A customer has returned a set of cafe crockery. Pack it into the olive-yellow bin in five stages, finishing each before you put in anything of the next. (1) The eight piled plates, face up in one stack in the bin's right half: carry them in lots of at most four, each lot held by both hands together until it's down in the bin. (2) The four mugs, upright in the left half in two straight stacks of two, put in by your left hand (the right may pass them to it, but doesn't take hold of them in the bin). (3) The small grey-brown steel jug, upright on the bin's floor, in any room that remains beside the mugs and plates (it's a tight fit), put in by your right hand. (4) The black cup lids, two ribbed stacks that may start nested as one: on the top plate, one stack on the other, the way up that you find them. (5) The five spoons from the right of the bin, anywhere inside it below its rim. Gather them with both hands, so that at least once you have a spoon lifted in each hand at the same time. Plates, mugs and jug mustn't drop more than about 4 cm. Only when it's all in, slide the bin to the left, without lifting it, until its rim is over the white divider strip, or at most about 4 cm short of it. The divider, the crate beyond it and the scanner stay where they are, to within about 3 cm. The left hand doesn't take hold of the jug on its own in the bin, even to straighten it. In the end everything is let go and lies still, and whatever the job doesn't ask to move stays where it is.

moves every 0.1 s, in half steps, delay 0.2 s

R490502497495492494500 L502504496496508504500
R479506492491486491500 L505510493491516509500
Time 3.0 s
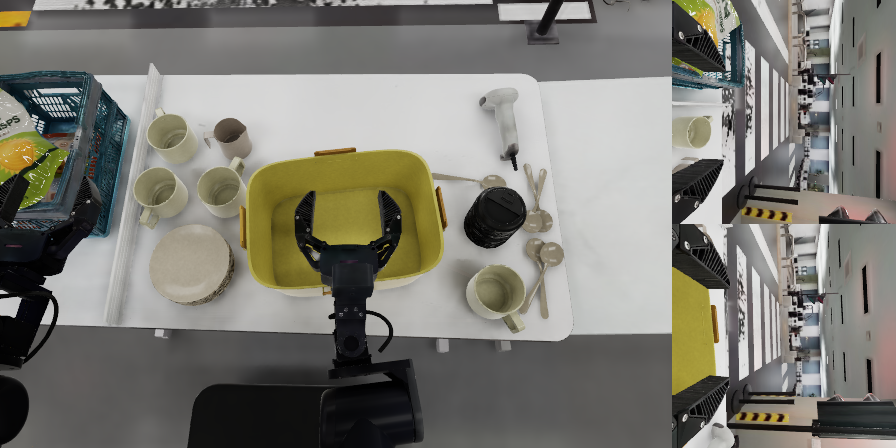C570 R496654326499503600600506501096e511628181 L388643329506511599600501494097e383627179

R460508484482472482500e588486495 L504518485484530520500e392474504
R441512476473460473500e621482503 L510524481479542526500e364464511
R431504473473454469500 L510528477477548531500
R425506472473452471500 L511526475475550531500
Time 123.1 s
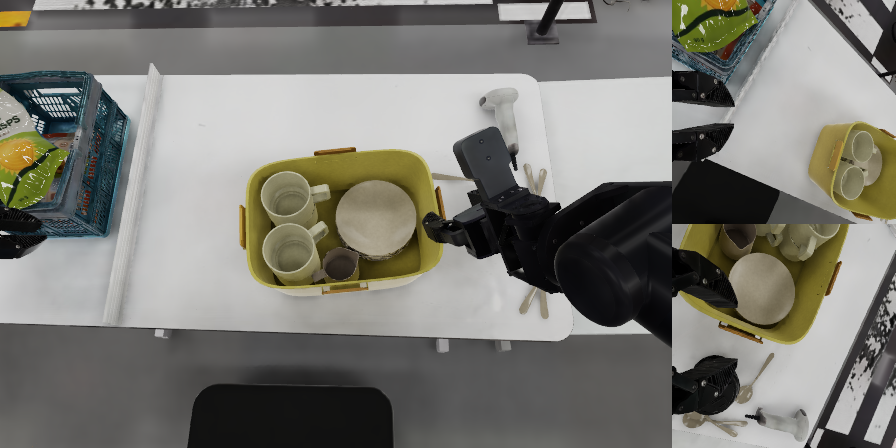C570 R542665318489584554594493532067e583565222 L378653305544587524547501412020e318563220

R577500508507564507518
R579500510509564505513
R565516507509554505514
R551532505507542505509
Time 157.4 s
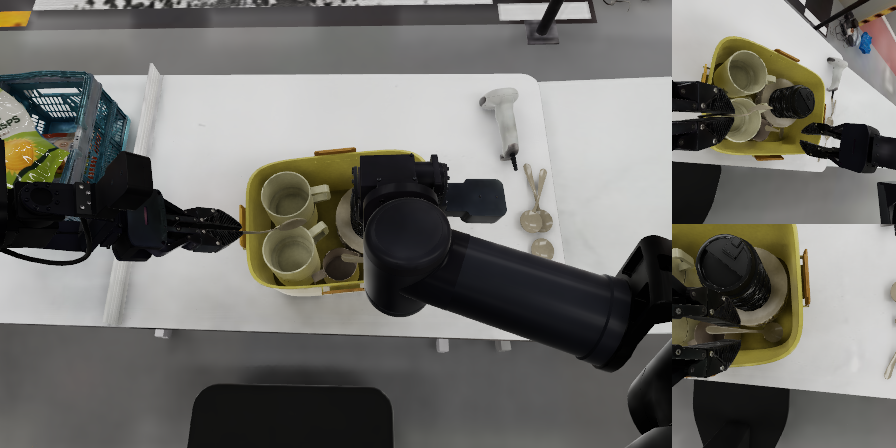C570 R519667303503600503510502400016e572586244 L465651303567574510515500401004e348588267

R626494491510454485500 L606500499500516504498e604522555
R628496490510452485500 L609500500500514504498e610522547
R629506488510452485500 L608498496498514502498
R629514488510452483500 L599500499498512504498
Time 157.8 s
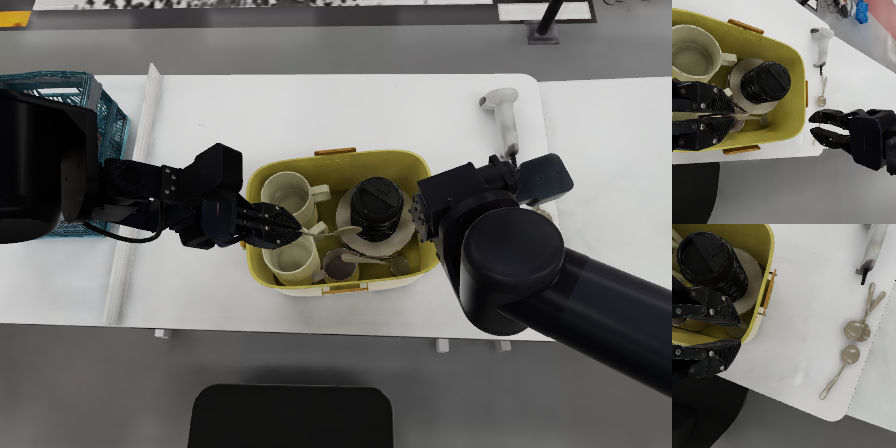C570 R539665302509599512541508409016e580572231 L485651302566575503504501400004e365590278

R621540485508452483514 L569500503500508504498
R609560486508450483514 L545500503500506502498
R601580481508450483523 L519502504
R597588484508450485517 L506500501
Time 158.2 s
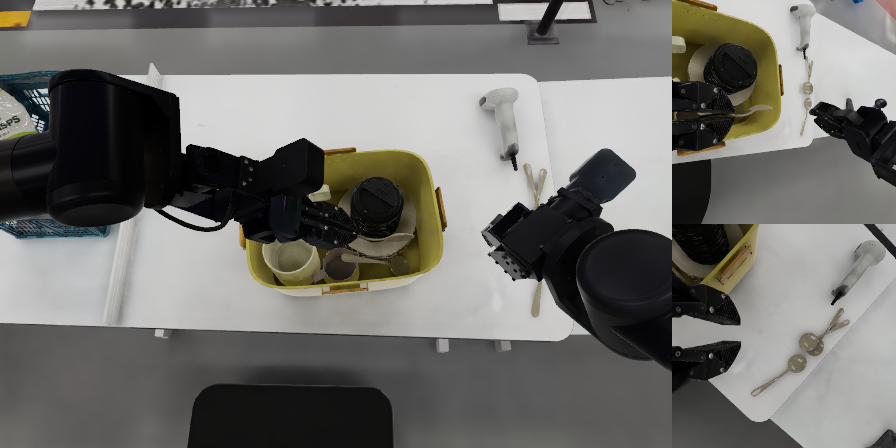C570 R563672301513596526574508433026e583562220 L500651302564576498497500400004e381591283

R592588480506452485523
R587584483506454485516
R563564485505468489515
R545544487503480492508
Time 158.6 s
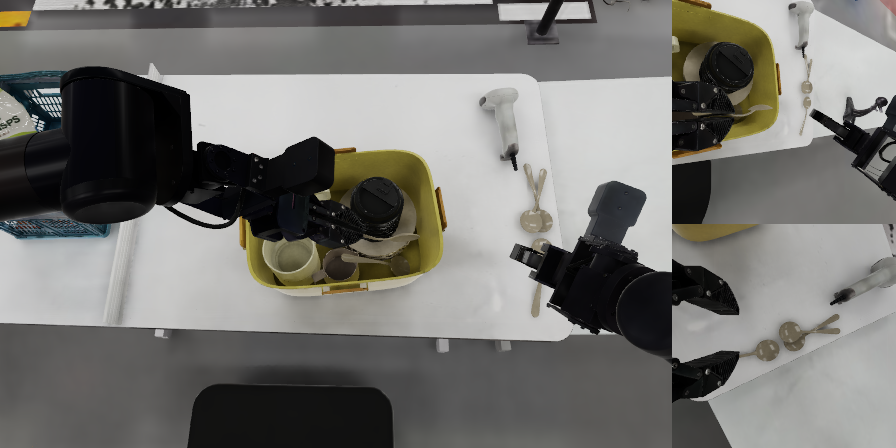C570 R581689300511591539594503467052e583564220 L501651302564577498496500400004e383590283

R520520498502490496505
R506508497
R496500502
R496498502
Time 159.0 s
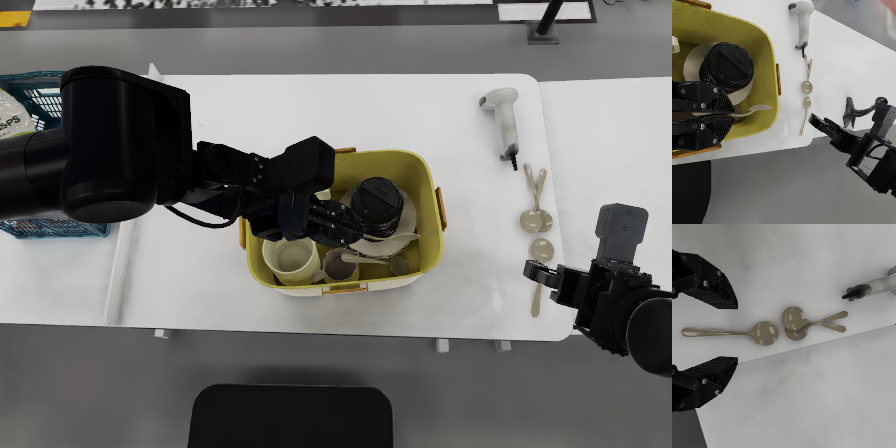C570 R587694298511591541597500475059e583567221 L501651302564577498496500400004e383590283

R496498502
R496498502
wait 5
R502512502500500500490 L502512500
R502524500500500500490 L502526500
R500544496500498500474 L500554498
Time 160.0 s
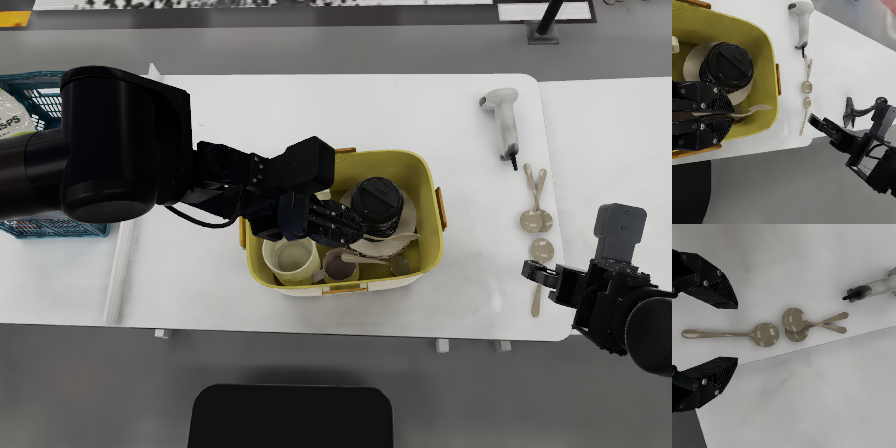C570 R587695298511591541597500475058e583568222 L501651303564576498496501400004e383591283

R499560492500498500479 L500574496
R499558490498500500482 L499588494
R501548490498500500491 L499588492
R504532496 L497586494
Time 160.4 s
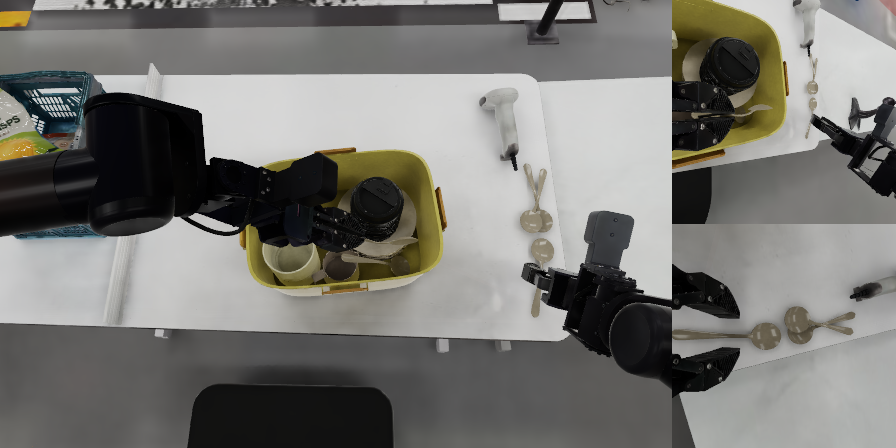C570 R586704298510590542597501476032e582573224 L502664303565576499496501400004e384595281

R503526494 L499584494
R502514496498500498471 L499568494
R499508494498500500472 L497556494
R500504496500500500482 L500534498
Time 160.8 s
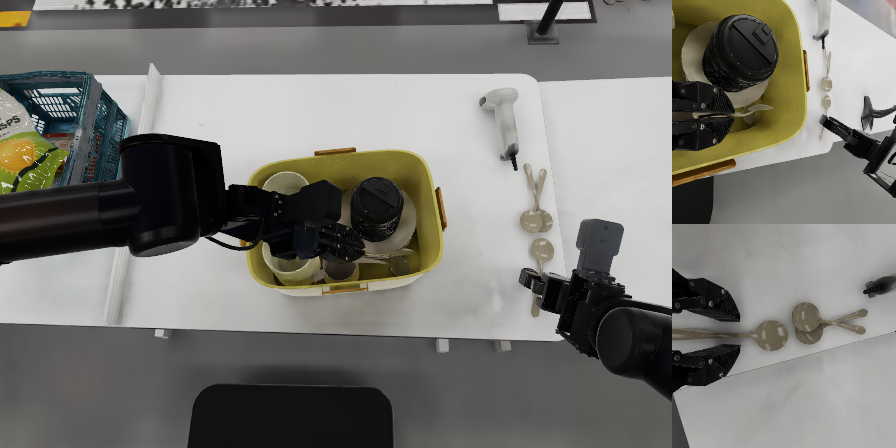C570 R587709298510590541597500475019e581577226 L502680303564577498496501400004e386601278

R500502498500500500494 L498522496e505518487
R500504496498500500494 L500510498500498500519e503514492
R500504496498498500494 L502504496498498500519
R500502496 L500500498498500500515
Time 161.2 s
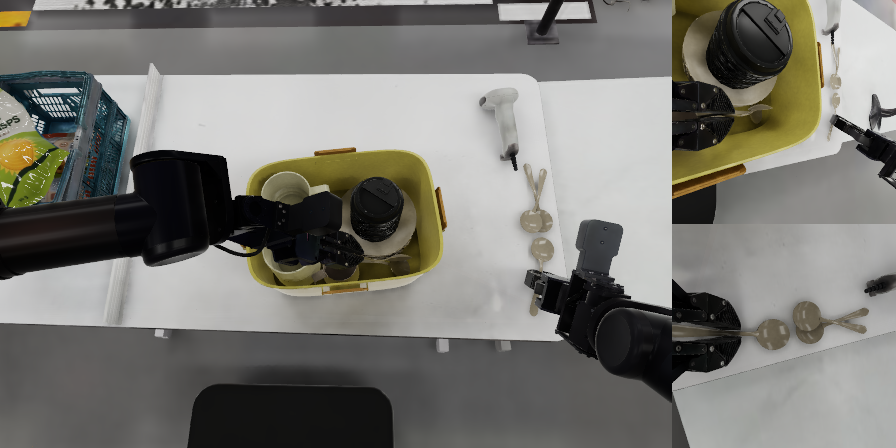C570 R587709298510590541597500476007e581578226 L502685303564577498497501400011e387604276

R500502496 L500500498498500500505
R500502496
hold
hold
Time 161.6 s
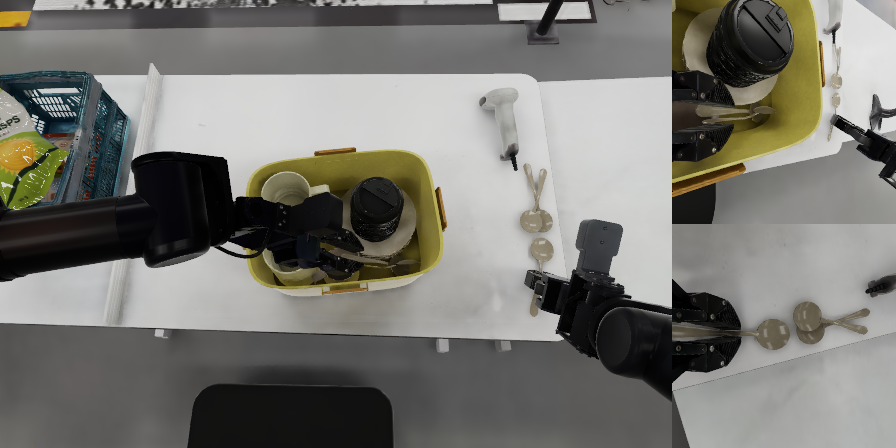C570 R587709298510591541597500476007e581577226 L502685302564577498496500400021e387605276

hold
R500494498
R500488498
R500462500 L500492500
R503438506 L500482500
R493412513500512502494 L500452502
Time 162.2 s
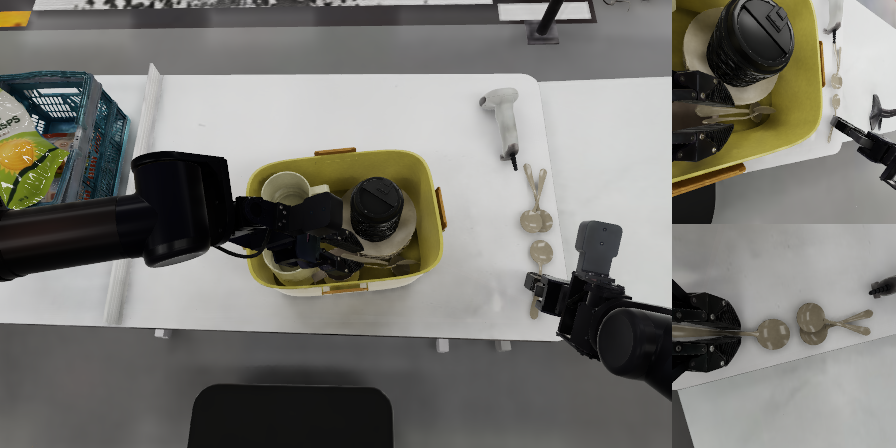C570 R586707296509591540597500476007e581574224 L502684302564577497497500400021e387604277

R479398514499522506494 L500432502
R458386521495534513494 L488416505502498500500
R446382520492546517494 L472412505
R436378525492552519494 L436432507502492502500
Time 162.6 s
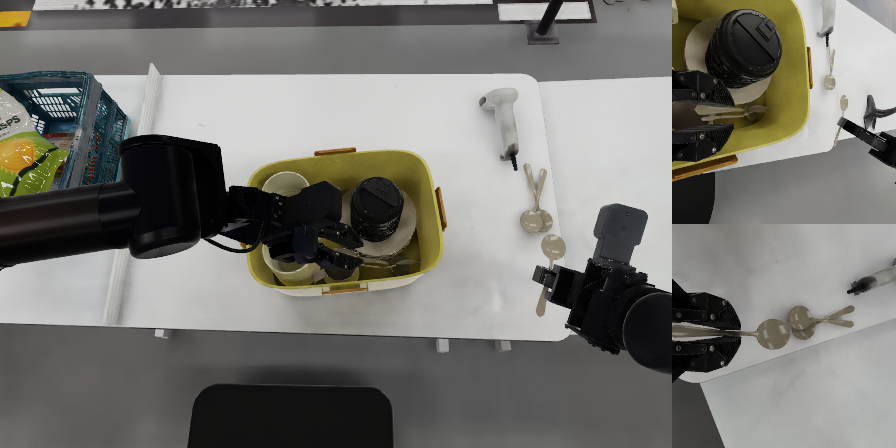C570 R583689295512594533591502459007e583564220 L500673302563577497498499400021e382600278

R438380523492554519494 L410454506502488502500e417498479
R428398524492550517494 L386478502500488504500e404504464
R420414525494548515494 L383482498500486502500
R396446521494544515494 L377486499498484504500
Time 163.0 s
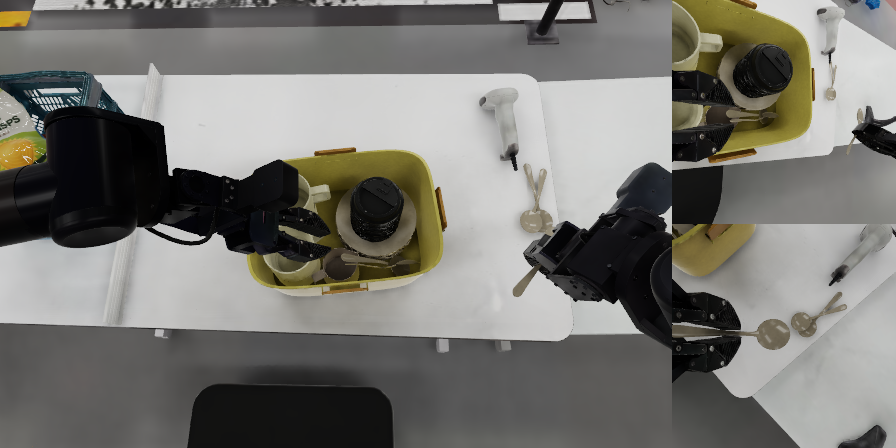C570 R570667297510598519567507426007e583558217 L482663303562579503505500400021e368597275

R380472521494538515494 L377488499498486504500
R369488518494536517494 L377486501500486504500
R371490520494536515494 L377488499498486504500
R369492516492536515494 L379486499498486504500
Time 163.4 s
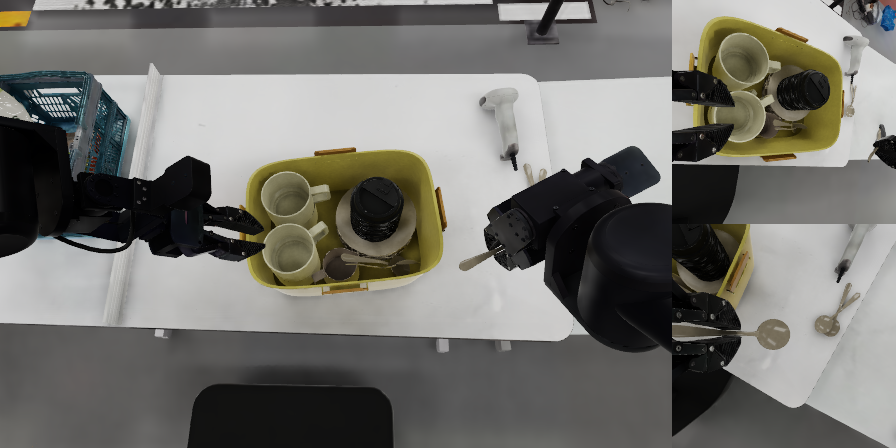C570 R548661299504599509538507408007e582564224 L456660304558581509517499401021e348592265

R365492516494536515494 L377488501500486504500e425468424
R373492518494536515494e452606578 L377488501500486504500e431466419
R379492515494534515494e440602575 L377488499498484504500
R410498508495526513494 L377488501498484504500
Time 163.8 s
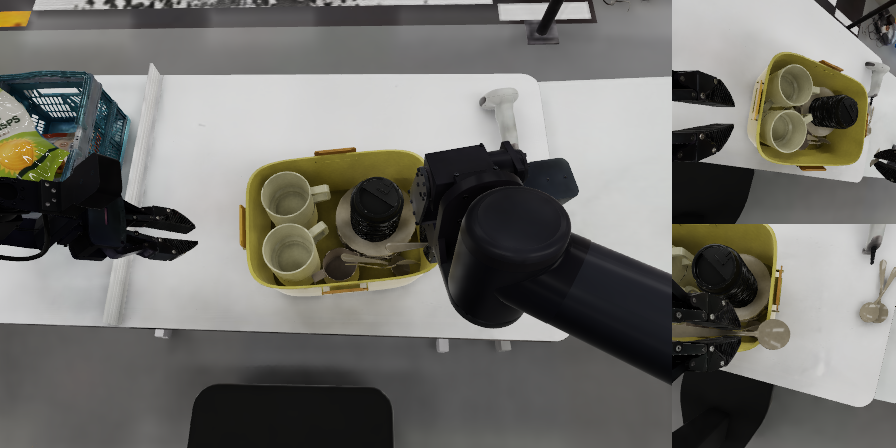C570 R522660302497600503512503401007e577579239 L430658304554583514527499404021e332584250

R441498508497516506494 L375490501499486506500
R475498507498508502494 L374490504501486506500
R492498505 L376488503500484504500
R505496506 L377492501499484506500
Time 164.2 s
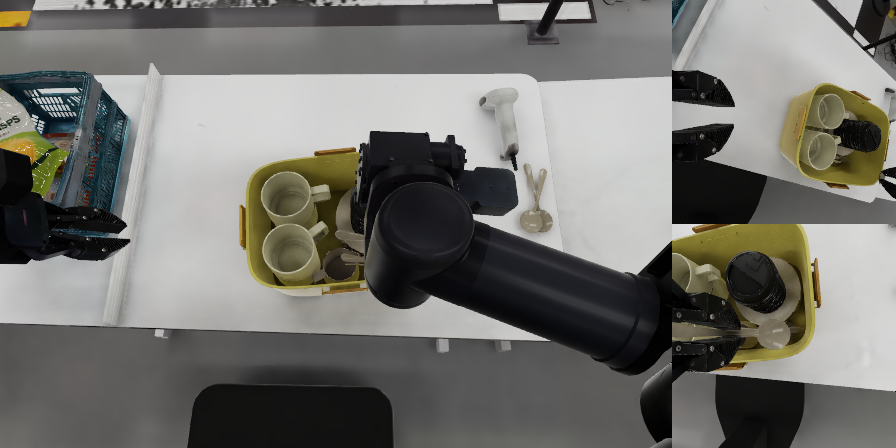C570 R508660303491600500498500400007e569590248 L404655305549585519537500407021e322573234

R502496504e505486506 L384492502499486506500
R502496504e505486506 L416494501498490504500
R505494506 L440500500498492502500
L476502499
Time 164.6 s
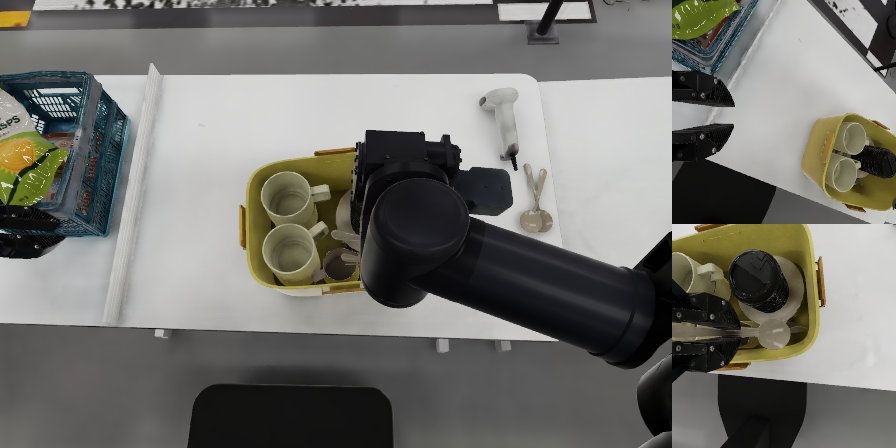C570 R508660303491600500498500400007e569590249 L381653306544587523546500411021e318564223

L490504497
L500502496
hold
hold
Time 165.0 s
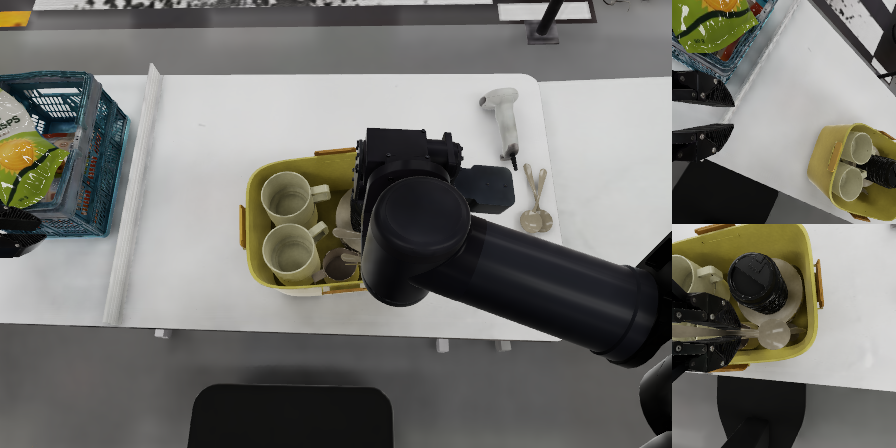C570 R508659303491600500498500400007e569589249 L378653306544587524548500412021e318563221

hold
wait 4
R500514500
R500526500
R500552496
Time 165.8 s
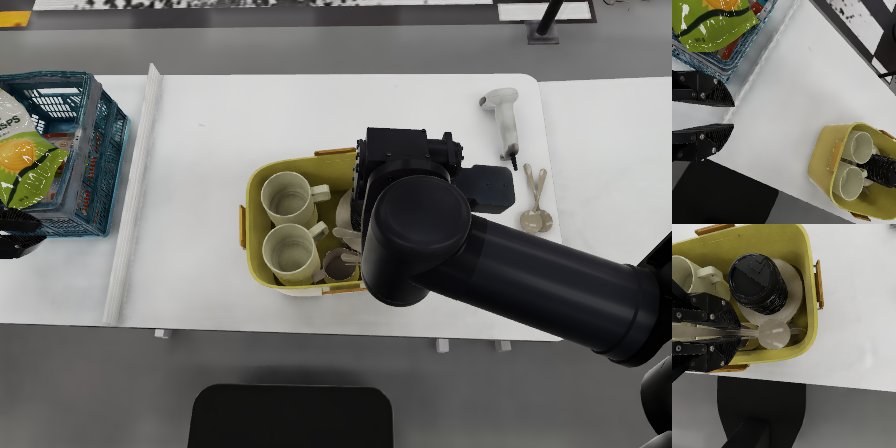C570 R508660304491600501498501400007e569590249 L378653305544587524547500412021e318562220

R498572496
R497584494
R499588494
R499586492e480550478
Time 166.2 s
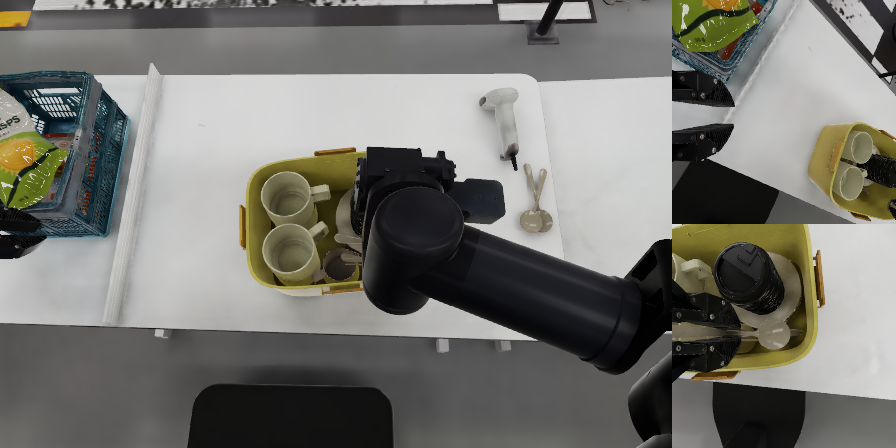C570 R508673304491600502498501400007e567595247 L378653305544587524547500412021e318562220

R499582492e477552476
R497568492
R502554496
R500534500
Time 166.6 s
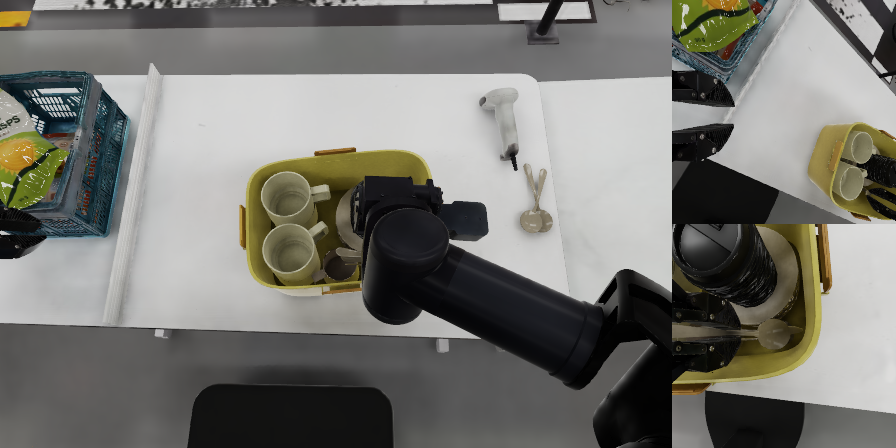C570 R508690303491600501498500400007e563603244 L378653305544587524547500412021e318562220

R500520498
R498510500500502500514
R498504498500502500511e495510492
R498502500500500500508
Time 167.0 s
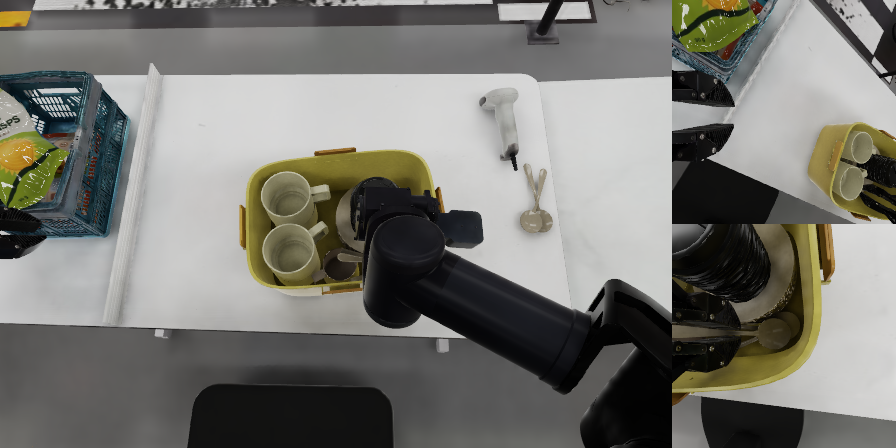C570 R508693303491600501497500400009e562605243 L378653305544587524547500412021e318562220

hold
hold
hold
hold
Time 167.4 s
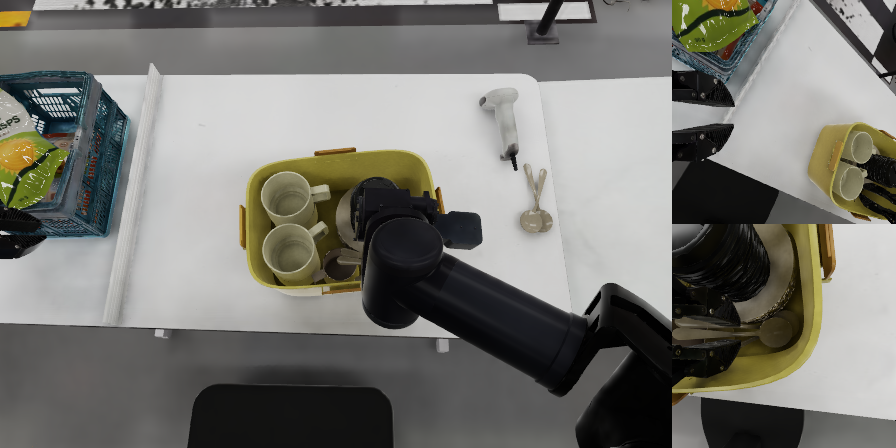C570 R508693303491600501497500400016e562606243 L378653305544587524547500412021e318562220

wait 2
R500490500
R500482500
R502454500
R502434502
R502408504
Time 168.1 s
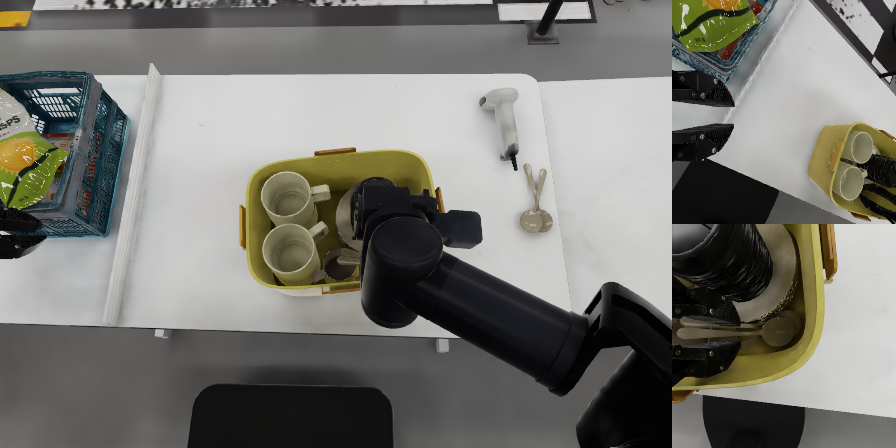C570 R508689303491600500497500400016e563604244 L378653305544587524547500412021e318562220

R503392506
R526404521508490497500
R547424529509480493500
R582456537511472487500
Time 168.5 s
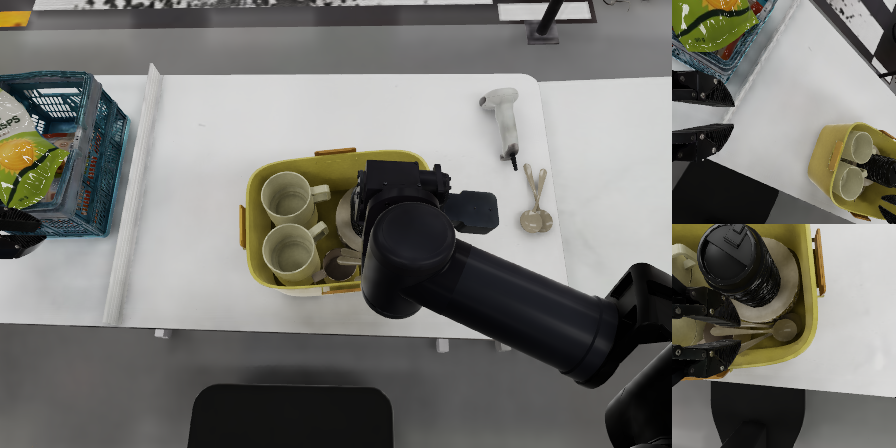C570 R510671303492600501501501400016e568596244 L378653305544587524547500412021e318562220

R604480549514462484500
R622496551514462480500
R624498551514462480500
R624498551514460480500
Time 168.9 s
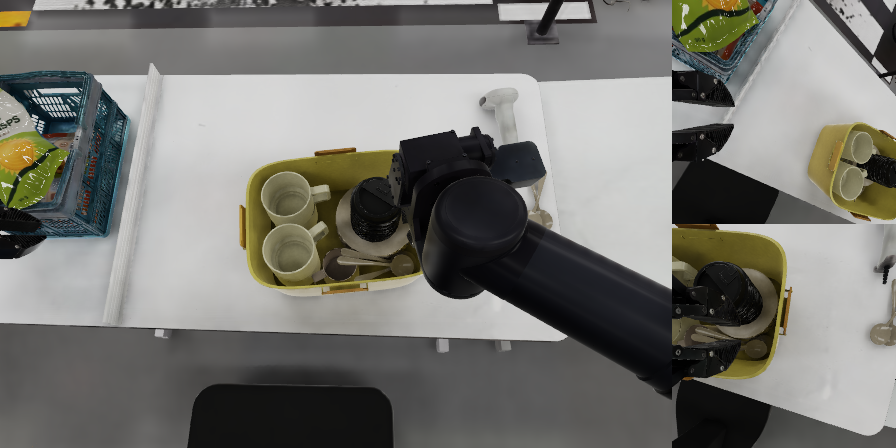C570 R529665312501600509527508404016e575585239 L378653305544587524547500412021e318562220

R626500549514462480500
R620514546514460480505
R615526542512458481505
R609550537512456479515
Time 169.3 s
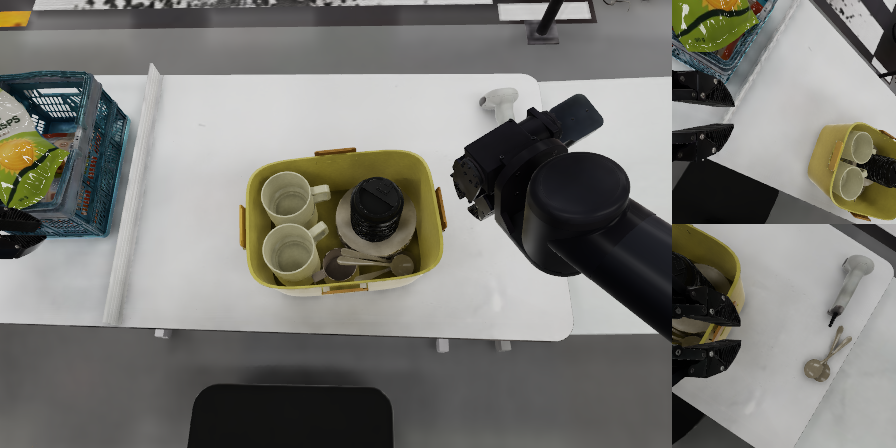C570 R552666324509597523558513419018e579577235 L378653305544587524547500412021e318562220

R605564537514456478513
R594578530512456481521
R594580532514456478516
R590578529512458481521
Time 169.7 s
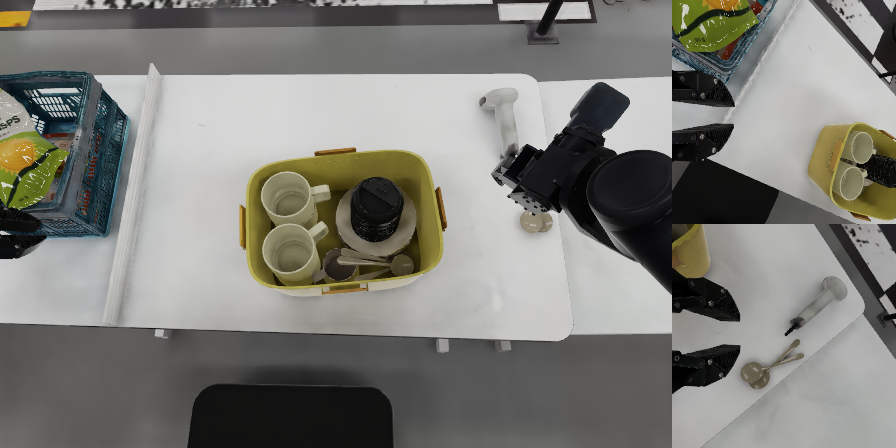C570 R573678333513591538584510447035e578578236 L378653305544587524547500412021e318562220

R583576525510458483514
R564554519508470485513
R543538511505484489508
R519518508504492496505
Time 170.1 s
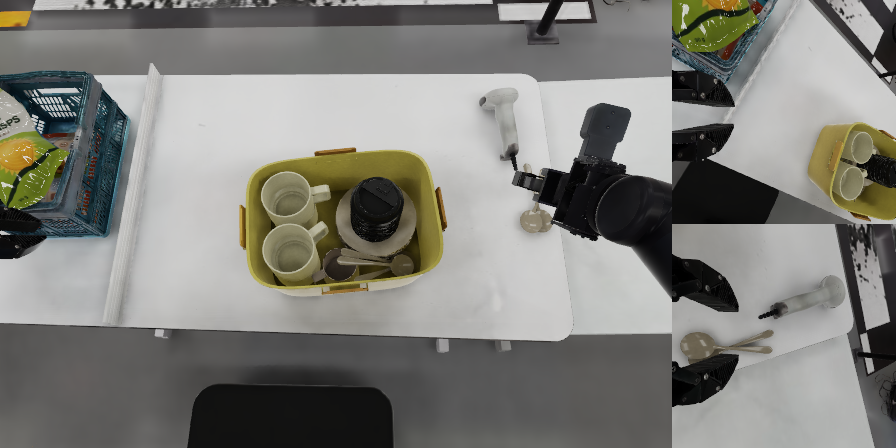C570 R589692339512586550597501475055e575584240 L378653305544587524547500412021e318562220

R506506501
hold
hold
hold
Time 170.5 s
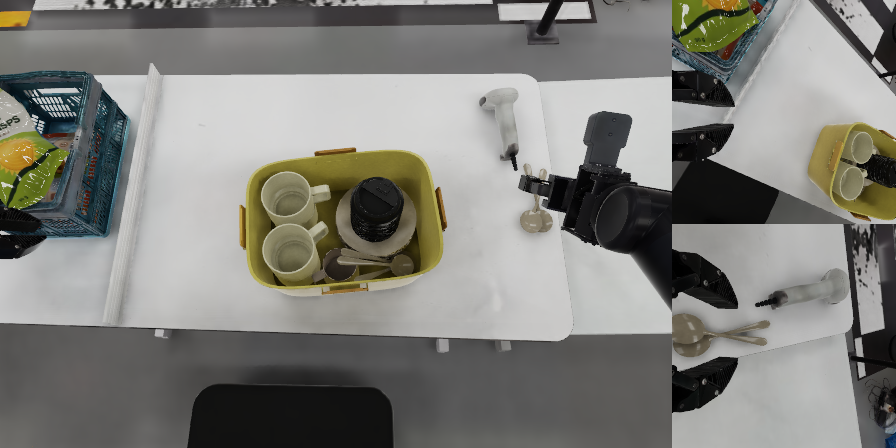C570 R591694340512585552598500478060e573587242 L378653305544587523547500412021e318562220

R500514498500496500492
R502528500500490500492
R504548498498486500480
R506560497498486500483
R504552498500492500487
R506540497500498500494
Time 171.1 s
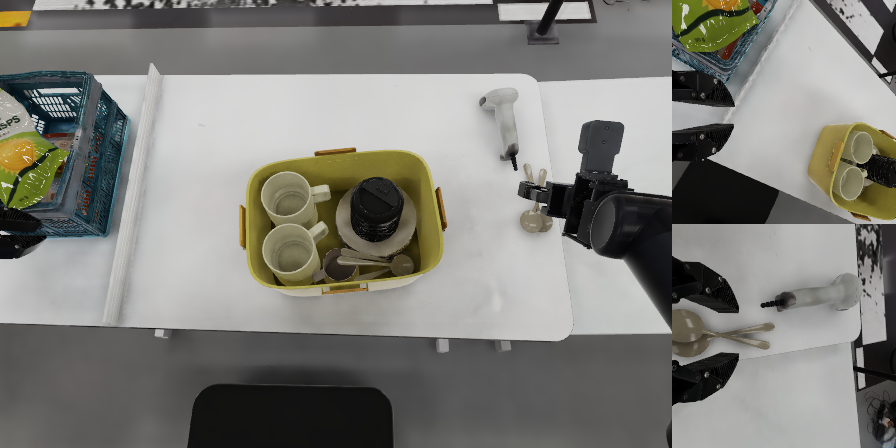C570 R591702340506585553599501488042e571591244 L378653305544587523547500412021e318562220

R506528497
R502520498
R502508498500500498463
R500504498500500498464
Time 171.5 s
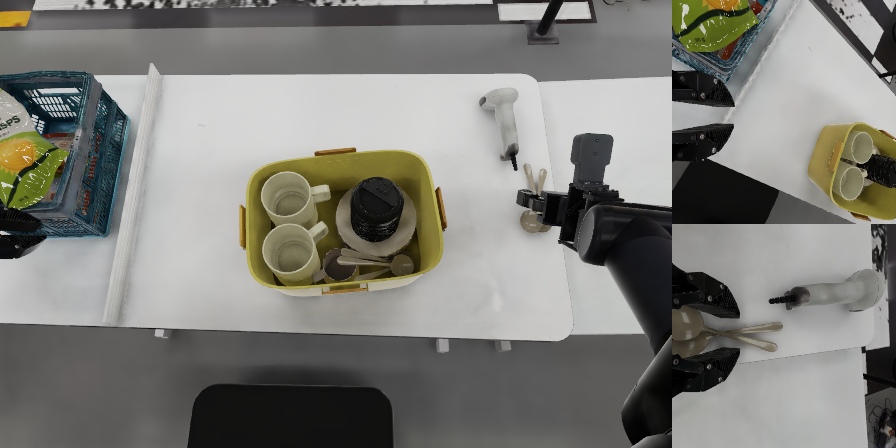C570 R592708340505585553599501489037e567596247 L378653305544587523547500412021e318562220

R500502500500500500475
R500502498498500500493
R500502498498500500494
R500500498500498500494
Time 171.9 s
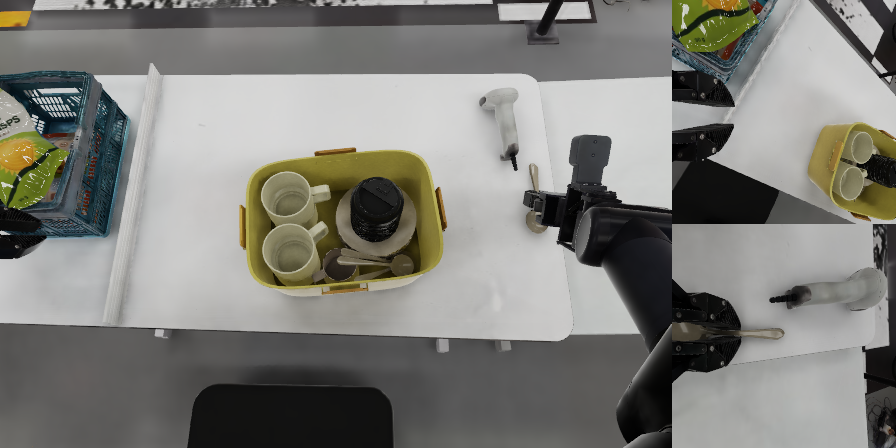C570 R592709340506585553599500489007e566596247 L378653305544587523547500412021e318562220

R500494498
R500486498
R502460500
R500438504
